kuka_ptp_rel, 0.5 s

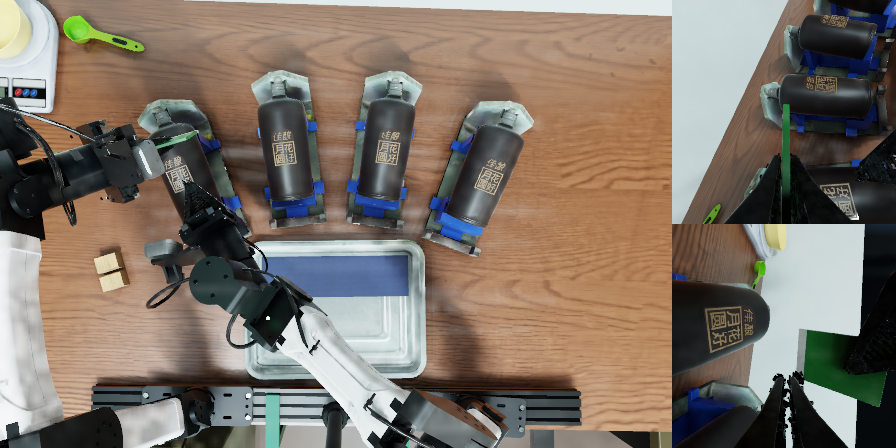R joints 59 120 78 27 23 -87, 376 220 197, 81 55 -23, 17 16 97, 0. L joints 16 105 95 -57 52 88, 430 242 251, 47 -68 -56, -88 -30 -37, 4. Camera 301 6 851, 4 0 -100, 3 -100 0

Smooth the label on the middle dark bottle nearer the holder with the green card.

R: PTP_REL {A1 -8.93, A2 -7.01, A3 -13.93, A4 4.76, A5 -0.16, A6 0.14}
L: PTP_REL {A1 -15.24, A2 3.82, A3 0.68, A4 6.59, A5 -2.33, A6 -8.62}
L: GRIP(0.0)
